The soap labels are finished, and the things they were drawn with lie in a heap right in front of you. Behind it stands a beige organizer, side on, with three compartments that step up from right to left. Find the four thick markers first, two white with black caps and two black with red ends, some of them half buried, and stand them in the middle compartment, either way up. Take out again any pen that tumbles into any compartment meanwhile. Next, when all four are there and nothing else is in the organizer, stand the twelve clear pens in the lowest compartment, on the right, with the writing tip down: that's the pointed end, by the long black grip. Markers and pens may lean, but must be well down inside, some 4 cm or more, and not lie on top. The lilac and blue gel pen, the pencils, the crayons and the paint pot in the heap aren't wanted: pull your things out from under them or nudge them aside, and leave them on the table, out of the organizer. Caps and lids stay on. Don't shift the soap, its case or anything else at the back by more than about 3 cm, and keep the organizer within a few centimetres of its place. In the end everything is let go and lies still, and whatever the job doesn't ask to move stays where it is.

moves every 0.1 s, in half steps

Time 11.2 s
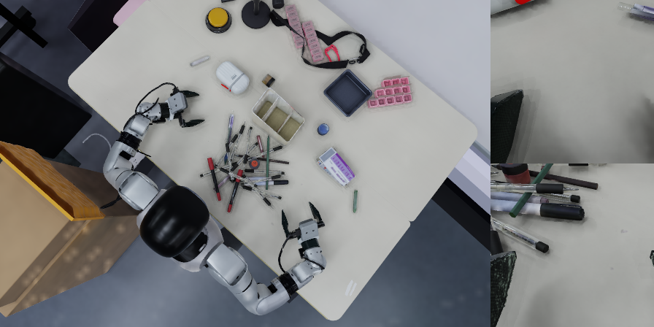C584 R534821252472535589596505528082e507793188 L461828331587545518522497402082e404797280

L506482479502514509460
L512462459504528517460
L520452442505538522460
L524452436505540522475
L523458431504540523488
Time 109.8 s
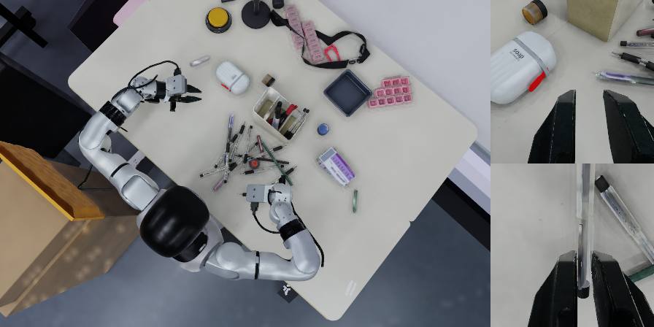C584 R518820259494600499506501600008e533761217 L464799332586550501501500400017e398769294

R497496503
hold
hold
hold
hold
R515472527507490489492
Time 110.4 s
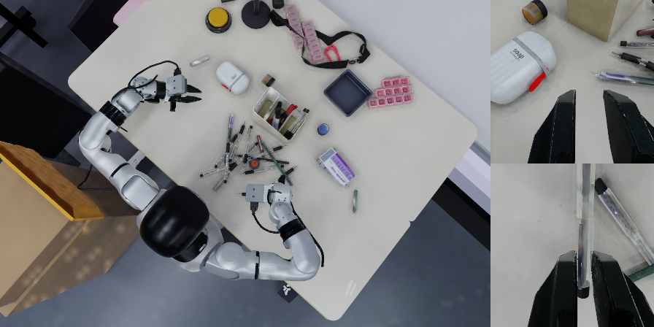C584 R517819260494600500505500600008e532760218 L464799332586550501501500400017e398769294

R528444552512480480492
R541430575518472472492
R549430581520472471492
R553434586520472471492
R557434591520472471492
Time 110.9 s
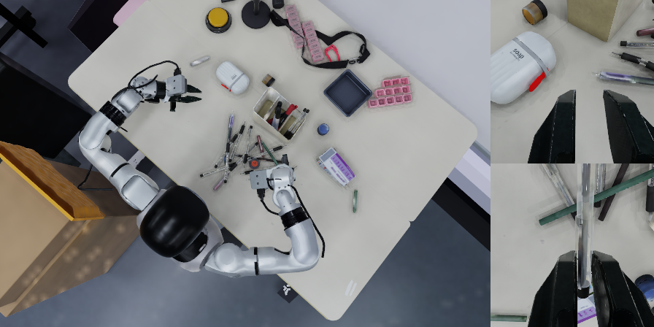C584 R525804277511598514483488598008e532755225 L464799332586550501501500400017e398769294

R553442583518476472492
R548450574517478473492
R541458562515482477492
R542458564515482477492e487478529
R542456566516480476492e486478533
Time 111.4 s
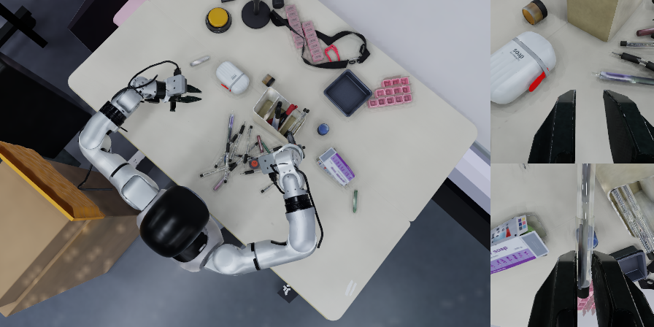C584 R533794293524593529463481591008e529752233 L464799332586550501501500400017e398769294

R538466555513484479492
R536470553513482479492
R538462562517480473492
R531470547513484479492
R531472544514484476492
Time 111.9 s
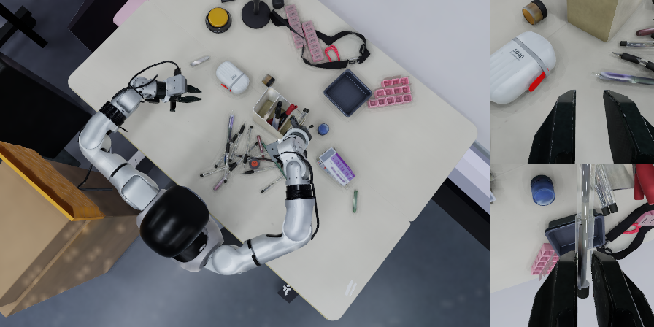C584 R538788305531585542447479582008e526749239 L464799332586550501501500400017e398769294

R528468549517480473492
R525462555519474469492
R525464549520474468492
R518470540520474468492
R511472535519474466492
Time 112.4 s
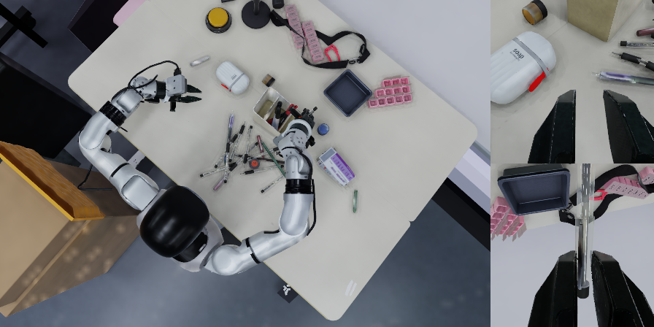C584 R540782316536571561428480566008e525749242 L464799332586550501501500400017e398769294

R500474528522472467492
R495478522522472467492
R489482515522472467492
R482486510522470467492
R488506505515480477492
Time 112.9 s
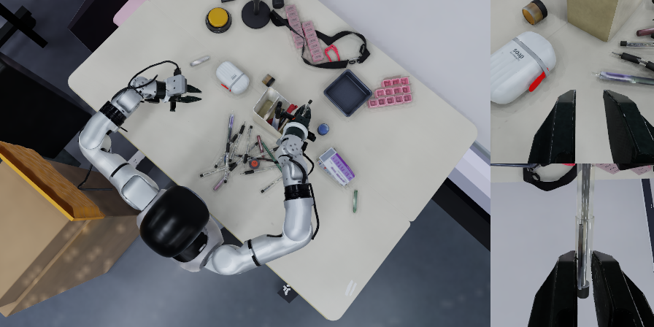C584 R538780319534553577412489547008e527750238 L464799332586550501501500400017e398769294

R493526504508490485492
R498534501505498493492
R500534500503500495492
R500546497
R499556496
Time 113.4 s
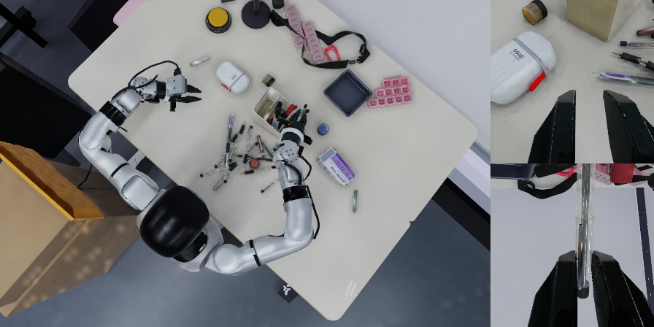C584 R536790318534552579411491544008e528756237 L464799332586550501501500400017e398769294

R499554496
R502528499503498495492
R503520500503500495492e500526497
R502522499e500526497
R503522500
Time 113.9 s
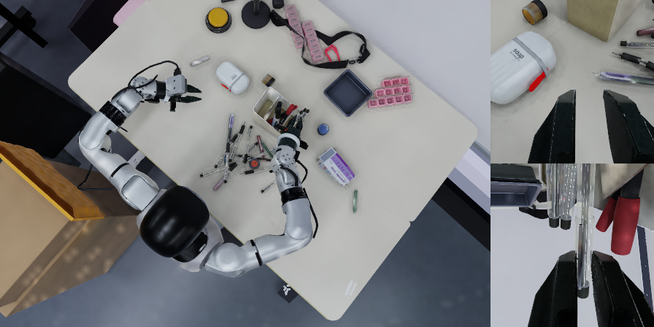C584 R535801317533552579410491544008e529763237 L464799332586550501501500400017e398769294

R503510503506500495492
R503508503505500496492
R506508501
R506510501
R506512501
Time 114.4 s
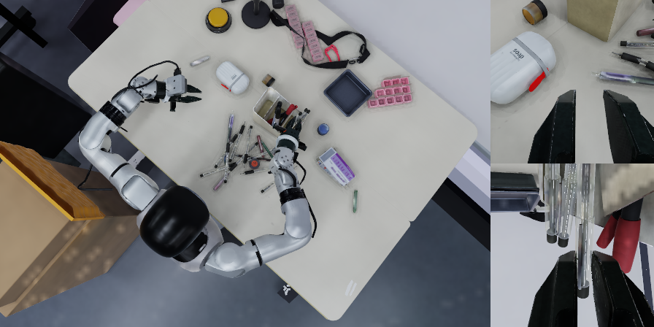C584 R535804317534551579411490544008e528765237 L464799332586550501501500400017e398769294

R504512502
R504508502
R506502501
R506496501
R504496502
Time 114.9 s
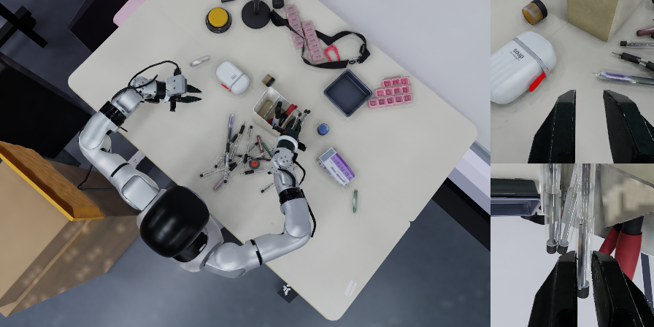C584 R535806317534551579411491544008e528767237 L464799332586550501501500400017e398769294

R504496502
R506496501
R504496502
R504496502
R504498502
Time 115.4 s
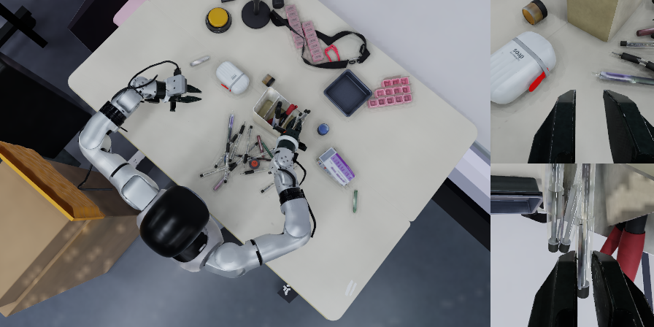C584 R535806317534550579411492544008e528767237 L464799332586550501501500400017e398769294

hold
hold
hold
hold
R500500500500500500514 L500500500500500500507
R500500500500500500508 L500500500500500500507
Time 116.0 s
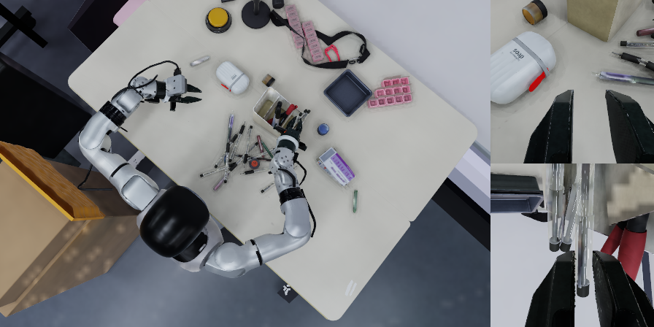C584 R535805317535550580411492544013e528767237 L464799332586550501501500400021e398769294

hold
hold
hold
hold
R491482479
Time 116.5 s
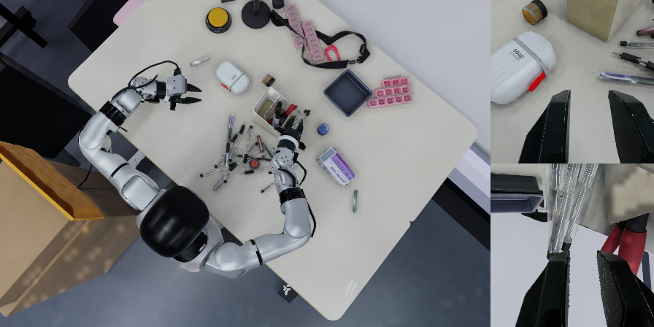C584 R536805317535550580411492544016e529766236 L464799332586550501501500400023e399769294

R481462458
R474456446500500503500 L522504479503516500500
R469460447499500508500 L544506459504532502500
R477476462499500508500 L538508461505528503500
R484488474495508519500 L534520456508530506500
